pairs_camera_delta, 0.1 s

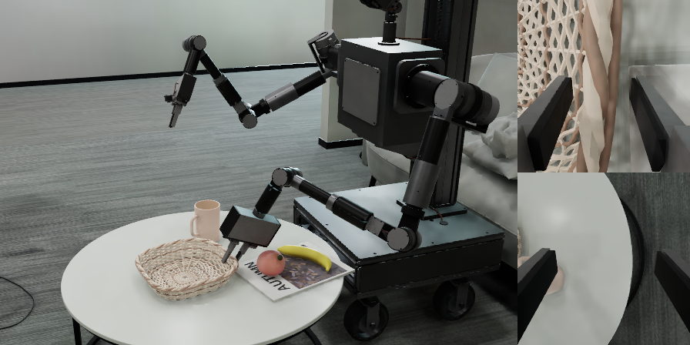R -294 -168 2089, -30 95 -7, -27 -1 96, 50. L -82 251 1760, -49 82 30, 77 24 59, 30. Camera 878, 0 -94 -34

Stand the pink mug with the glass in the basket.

R: position x=+3 y=+4 z=-1 rotation rx=+0.2 ry=+0.0 rz=-0.2 grip=-1 | L: position x=+6 y=-12 z=-3 rotation rx=+0.1 ry=-0.1 rz=+0.1 grip=-1
